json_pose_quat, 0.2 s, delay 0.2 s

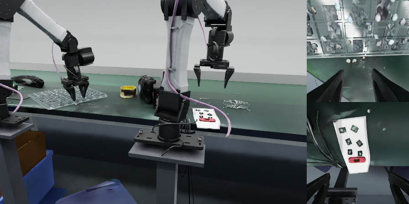R 269 -422 136, -1 1 -100, 1 -100 -1, 89. L 277 163 37, 7 -5 -100, 86 -50 9, 42. Camera -577 -409 337, 92 23 -32, 25 -97 0
{"right": {"position": [0.269, -0.422, 0.136], "rotation": [0.006, -1.000, -0.004, 0.003], "gripper": 0.089}, "left": {"position": [0.277, 0.163, 0.037], "rotation": [0.039, 0.864, 0.501, 0.018], "gripper": 0.042}}

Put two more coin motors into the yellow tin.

{"right": {"rotation": [0.006, -1.000, -0.004, 0.004], "gripper": 0.090}, "left": {"position": [0.275, 0.168, 0.035], "rotation": [0.029, 0.867, 0.497, 0.018], "gripper": 0.043}}
